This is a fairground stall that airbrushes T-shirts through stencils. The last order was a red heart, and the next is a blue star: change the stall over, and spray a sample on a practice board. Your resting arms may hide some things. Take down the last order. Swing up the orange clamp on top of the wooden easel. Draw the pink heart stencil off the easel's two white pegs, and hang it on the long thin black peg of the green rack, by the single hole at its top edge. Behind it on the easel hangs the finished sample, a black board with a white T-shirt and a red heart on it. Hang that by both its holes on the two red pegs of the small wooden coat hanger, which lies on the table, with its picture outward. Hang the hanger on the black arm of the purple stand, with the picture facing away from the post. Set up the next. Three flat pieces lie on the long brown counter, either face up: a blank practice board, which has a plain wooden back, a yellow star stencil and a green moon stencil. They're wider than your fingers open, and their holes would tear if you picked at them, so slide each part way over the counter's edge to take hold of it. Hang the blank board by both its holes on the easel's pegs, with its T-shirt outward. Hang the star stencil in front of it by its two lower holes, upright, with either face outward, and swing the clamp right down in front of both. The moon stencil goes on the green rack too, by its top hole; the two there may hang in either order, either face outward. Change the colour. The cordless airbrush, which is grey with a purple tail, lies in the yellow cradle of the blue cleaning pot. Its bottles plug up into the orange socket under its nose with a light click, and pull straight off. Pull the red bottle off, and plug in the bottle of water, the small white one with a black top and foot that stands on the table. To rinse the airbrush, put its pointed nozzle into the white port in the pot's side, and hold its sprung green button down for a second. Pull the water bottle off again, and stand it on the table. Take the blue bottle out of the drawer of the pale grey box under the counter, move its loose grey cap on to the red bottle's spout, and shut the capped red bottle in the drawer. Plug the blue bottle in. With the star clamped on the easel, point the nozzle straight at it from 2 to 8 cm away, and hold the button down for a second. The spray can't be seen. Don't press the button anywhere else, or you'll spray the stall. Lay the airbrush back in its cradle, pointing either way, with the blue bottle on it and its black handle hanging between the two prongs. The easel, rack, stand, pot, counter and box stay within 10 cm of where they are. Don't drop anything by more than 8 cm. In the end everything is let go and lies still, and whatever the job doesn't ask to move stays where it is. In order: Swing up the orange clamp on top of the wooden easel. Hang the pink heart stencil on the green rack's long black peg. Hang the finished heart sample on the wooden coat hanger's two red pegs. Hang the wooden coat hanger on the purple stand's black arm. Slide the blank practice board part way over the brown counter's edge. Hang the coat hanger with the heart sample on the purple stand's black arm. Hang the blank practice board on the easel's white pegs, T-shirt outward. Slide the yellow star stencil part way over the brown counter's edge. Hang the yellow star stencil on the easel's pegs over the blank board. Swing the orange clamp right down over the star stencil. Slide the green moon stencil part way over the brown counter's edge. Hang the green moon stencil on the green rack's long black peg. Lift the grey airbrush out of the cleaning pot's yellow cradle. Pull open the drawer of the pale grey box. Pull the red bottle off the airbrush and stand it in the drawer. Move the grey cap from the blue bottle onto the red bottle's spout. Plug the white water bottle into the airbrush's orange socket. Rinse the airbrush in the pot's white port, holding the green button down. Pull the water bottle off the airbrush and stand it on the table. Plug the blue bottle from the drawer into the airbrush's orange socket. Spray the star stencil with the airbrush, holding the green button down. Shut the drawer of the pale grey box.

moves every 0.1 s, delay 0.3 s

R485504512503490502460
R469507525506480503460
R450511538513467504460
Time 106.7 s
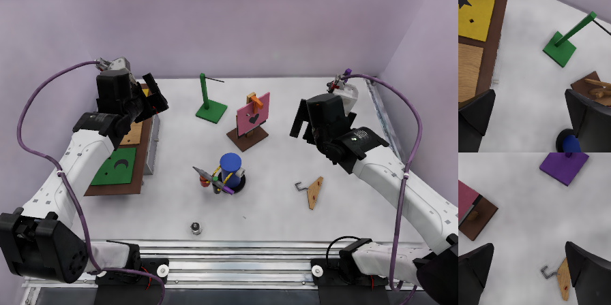C557 R556655369512558581596514475087 L441644388500550587592466520087

R437510547519458504460
R433504545526453502460
R433493541532451502470
R438481532537453500492
R444473525541455500500
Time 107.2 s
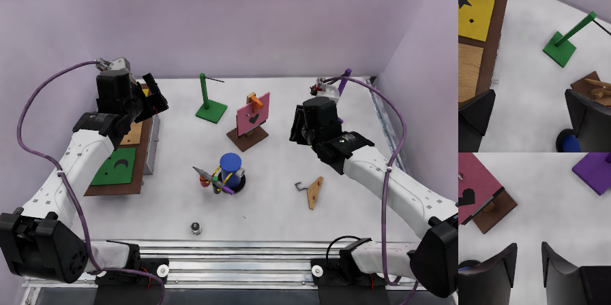C557 R544663377489555582598518501019 L441644388500550587592466520087

R456472519535465500500
R467475516528475500500
R479476511521485500500
R488478507515491501500
R493481504511495501500
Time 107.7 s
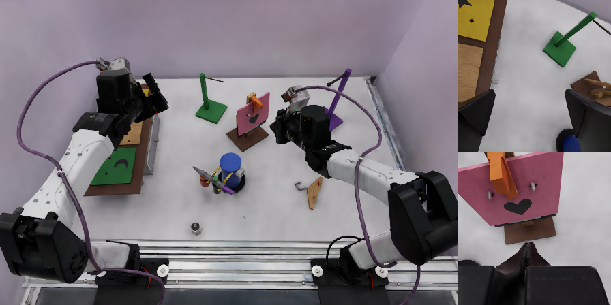C557 R527668385449533579586510551000 L441644388500550587592466520087

R496486503508496501500
R497488503507497501500
R498489503506498501500
R499491503505499501500
R500495502503500500500
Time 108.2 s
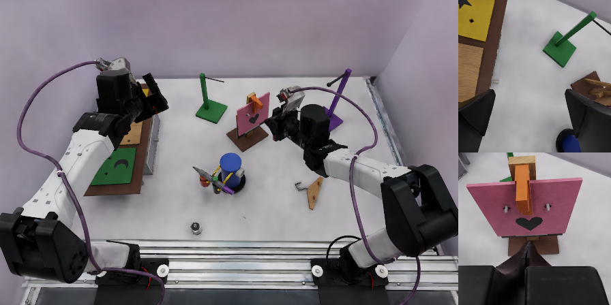C557 R523664387442525577581504559000 L441644388500550587592466520087

hold
hold
R501502500
R501502500
R500502500
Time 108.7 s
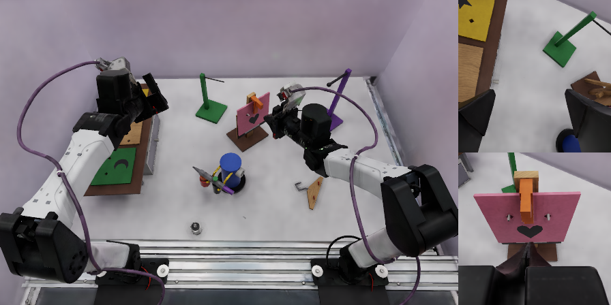C557 R522661388441521578580501561000 L441644388500550587592466520087

R501503500
R501502500
R501502500
R500502500
R500502500
R501502500
R500502500
R500502500
R500502499
R500502499
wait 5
R493497506500501501500 L517503504502510501460
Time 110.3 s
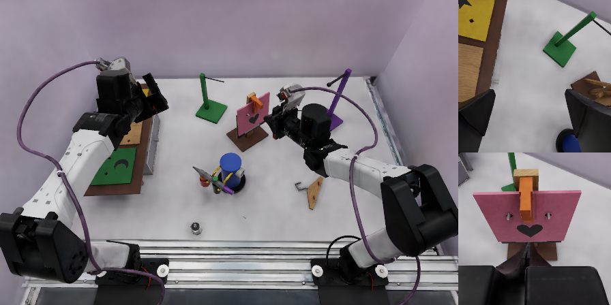C557 R522662388441521578580501561000 L441644388500550587592466520087

R487495513499502502500 L535506508504521503460
R485491515 L556506511507533505460
R484483515 L573504512511541506486
R488473506502500500500 L580499508516546506490
R493468501502499499500 L583495504519548505500
R495470498501499498500 L581492497522548504500
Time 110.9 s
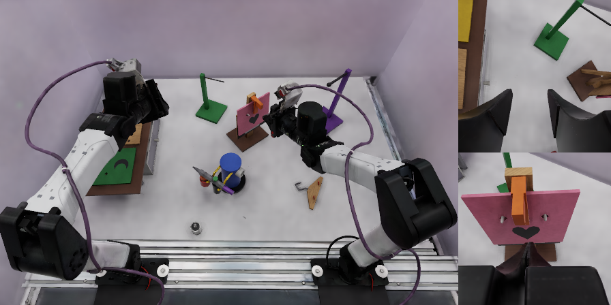C557 R521664391443524578581502558000 L450647388513550586595469504041

R496470496501499498500 L581490493524548504500
R497467495501499498500 L577491487525546503500
R496465495502498498500 L574492484525544502500
R496465496502498498500 L562488489522534500500
R495467495502498498500 L552484495520526498500
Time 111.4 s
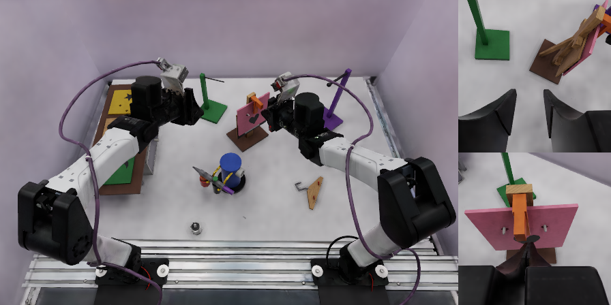C557 R521660392444528578582503558000 L478651386555539574584477450035

R494472497501498498500 L537486505514514497500
R493476499500498498500 L526488514510505497500
R493475500 L520490515507502498500
R492474501502498499500 L518489514506502498500
R491473501503498499500 L513485511506501498500
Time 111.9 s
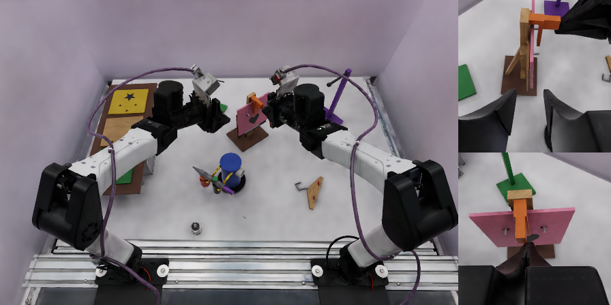C557 R521657392445534576582503557000 L497653382577530557562487423035

R491472502503498499500 L509483508506501497500
R490472503503498499500 L506481507506500497500
R490473504503498499500 L505480507506500497500
R489474504503498499500 L505481506506500498500
R489477505503498499500 L505481506506500498500
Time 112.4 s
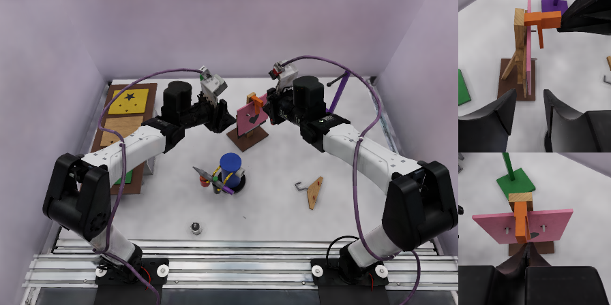C557 R521655392447540575582503557000 L501656384578530555560487421035

R489479504502497499500 L505483506506500498500
R489482504502497499500 L503489504504500498500
R489483503501497498500 L501496502
R489484503501498498500
R489484503501498498500 L500502500
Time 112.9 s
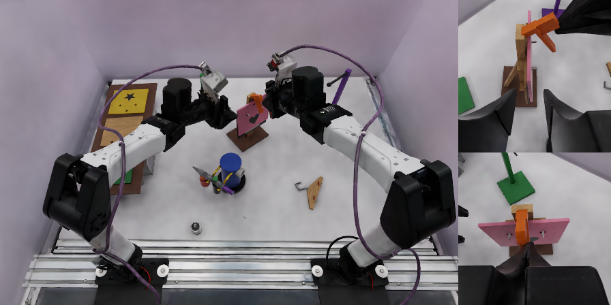C557 R521650393447542574582503557000 L502652385578526556560490421035

R489484503501498499500 L500503500
R490485503501497499500 L499503500
R489485503500497498500 L499502499
R489486503500497498500 L499501499
R489486502500497498500
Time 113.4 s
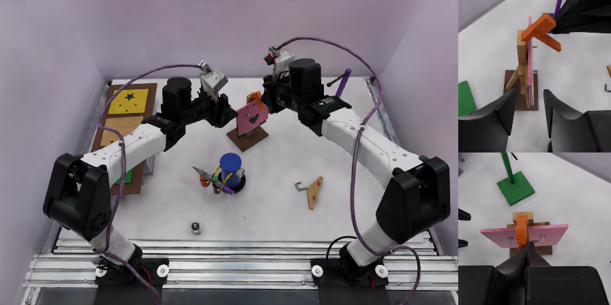C557 R519647394448545573582502557000 L502651386579525557560490421035

R489487501500497499500
R489488501500497499500
R488487502501497499500
R487487502501497499500
R487487501500497499500
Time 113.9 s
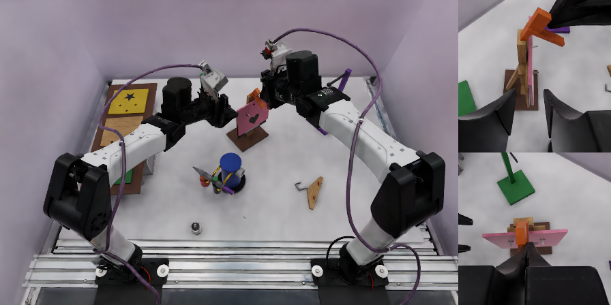C557 R519646396449548571582503557000 L502651386579525557560490421035

R488487501500497499500
R488488501500497499500
R488488501500496499500
R487488501500496499500
R487488502500496499500
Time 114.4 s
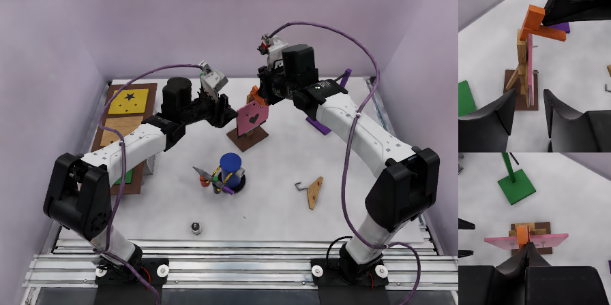C557 R517645397450551570582503557000 L502651386579525557560490421035

R494476497503497500500
R501464493505498501500
R504464488505497502500
R505465485505497502500
R507472484504497502500
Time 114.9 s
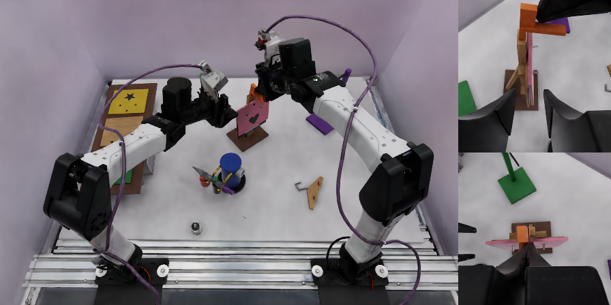C557 R516643398450554568582503557000 L502651386579525557560490421035

R507476483503497502500
R505479486503497502500
R504484489503497501500
R503487492503497501500
R503488493503498501500
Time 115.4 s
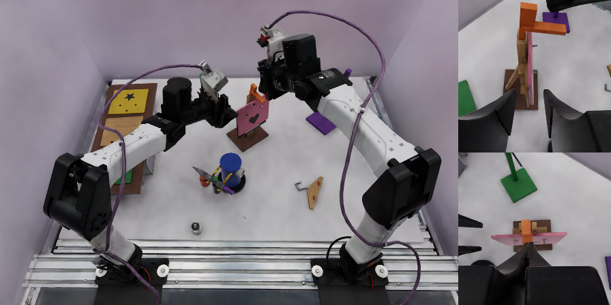C557 R517639395450554568581503558000 L502651386579525557560490421035

R502487493503498501500
R502485493503498502500
R502484494503498502500
R501488496503498501500
R500495498
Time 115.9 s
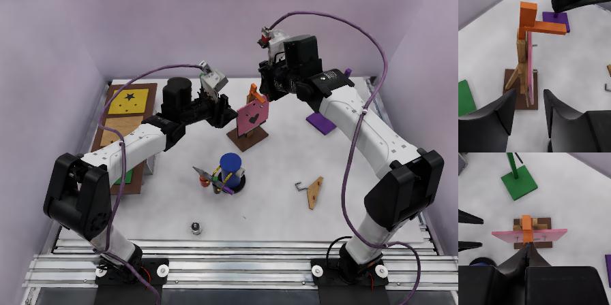C557 R518639394449554567581503559000 L502652386578525557560490421035

hold
R499504501
R499505502
R499504502
R499504501
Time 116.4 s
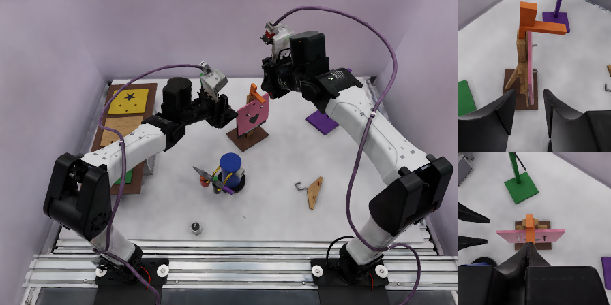C557 R519634393447551568580502560000 L502652386578525557560490421035

R499504501
R499504502
R499504501
R499504501
R499504501
R499504501
R499504501
R499504501
R500503501
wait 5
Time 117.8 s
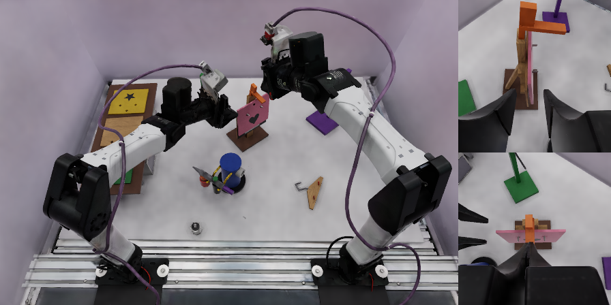C557 R518635393448551568580502560000 L502651385579525556560490421035

hold
L503502503
L506504505
L509505508
L512507510499500501500
L514508512
L515507515
L514505516
L513503517
L513502517
L513502516
L512501516
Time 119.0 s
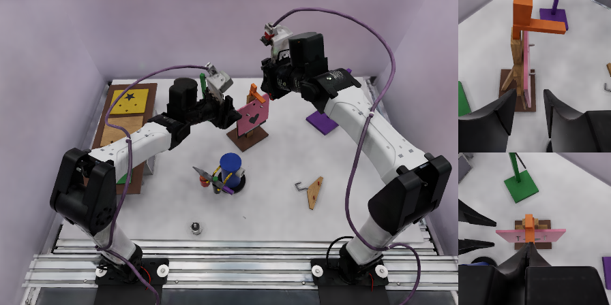C557 R519635393448551568580502560000 L506655386579527555559489420035

L512501516
L510499515
L508497514502498499500
L507496512502498498500
L507494512502498498500
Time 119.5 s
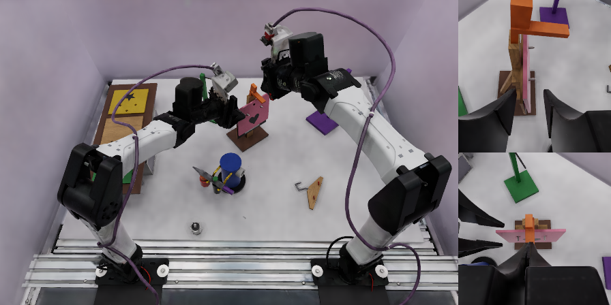C557 R519635393448551568580502560000 L508657388579529554559489420035

L506495511502498498500
L506496511502498498500
L505497510502498499466
L504498506501499499466
L501491502502499499478
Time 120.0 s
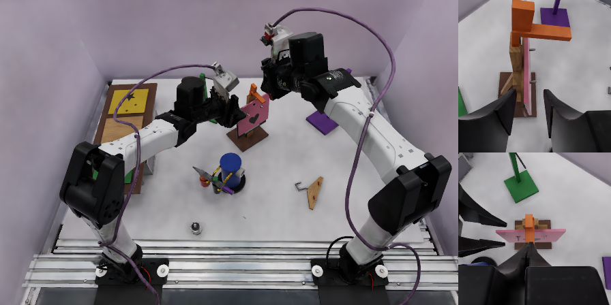C557 R519635393448551568580502560000 L509657389579528555559489420035

L500483498503500498500
L499486495502500499500
L499488493
L500490492
L501492491501500499496
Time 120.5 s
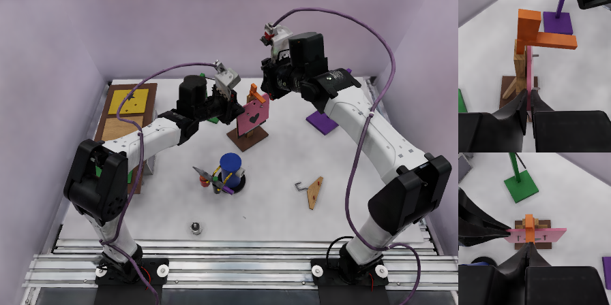C557 R519635393448551568580502560000 L510656391578527556560489421005

L503492490
L503492489
L505492488
L507493487
L509493485
L510493484
L508494485
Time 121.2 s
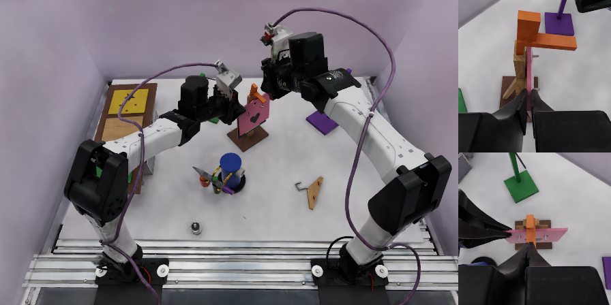C557 R519635393448551568580502560000 L511656391577527558562490422005

L505494486500503499496
L503495487500503499496
L503495487500504499496
L503495487500504499496
L503494487500504499496
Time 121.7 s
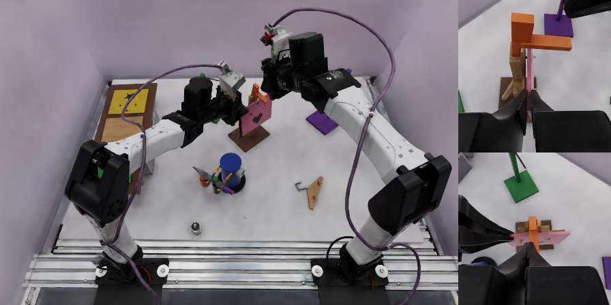C557 R519635393448551568580502560000 L513656390576527559563490423005

L503495487500503499496
L501495490
L497497496
L494500503
L495503504
L496504503
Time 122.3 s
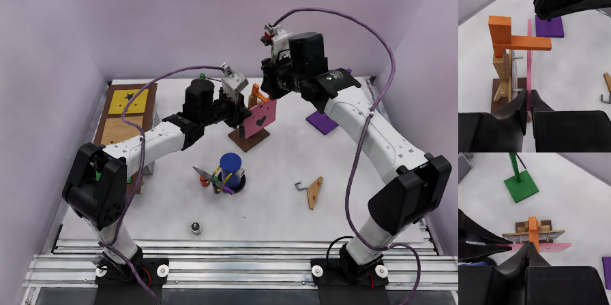C557 R519635393448551568580502560000 L515654386579526556559490420005

L497503502
L497503503
L497503503
L497502503
L498502502
L500502501
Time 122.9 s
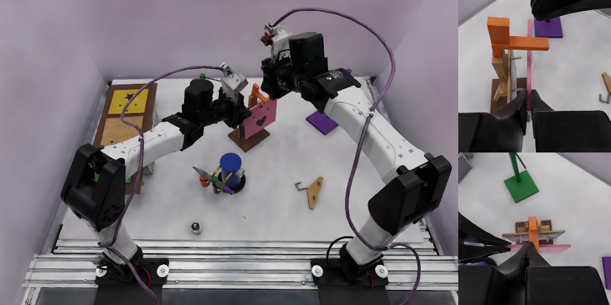C557 R519635393448551568580502560000 L515654386579526555559490420005

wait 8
R504493491499489503500
R508487481499478506500
R526473470502468510500
R540460458505462513500
R545447445510462516500 L507497494501500500496
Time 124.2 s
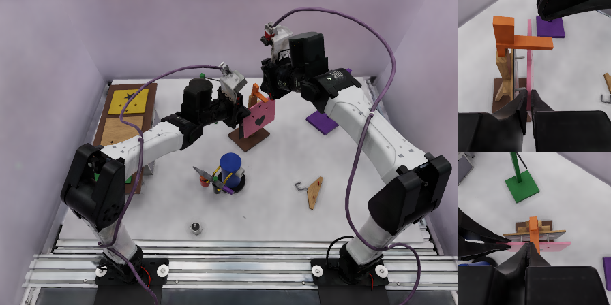C557 R519635393445551566578503563000 L514654386579526556560490421005

R542439437514462517500 L514493488502499498496
R529449443514470514500 L521485482503499497496
R522463454511478510500 L527477476505501495496
R508479468506485506500 L525458478508502491496
R500490476502489504500 L520441482510503487496
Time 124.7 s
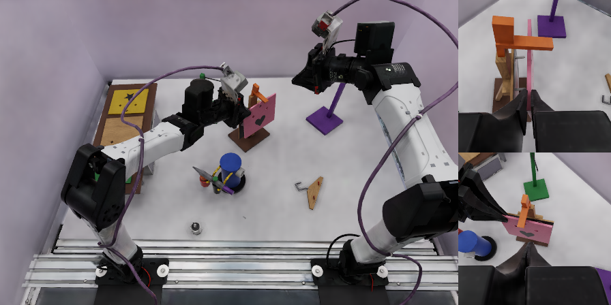C557 R539622385422536551556505582000 L515655386578527557561490421005

R494496481499492503500 L512418489514501483496
R495496484498494502500 L508399493518500480496
R496497486498495502500 L498384501521496478496
R496497486498495501500 L489374507524494476496
R497496488499496501500 L475378513526489478496
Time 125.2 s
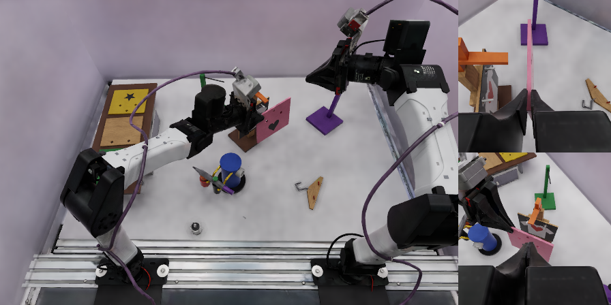C557 R543615378415528544546500589000 L524648378581521554557489419005

R498496491 L466386518526486482496
R499494494 L457413532522481487496
R500494497 L451434545518477491496
R501496500 L453463547511477495496
R501498502 L458485546504479499496
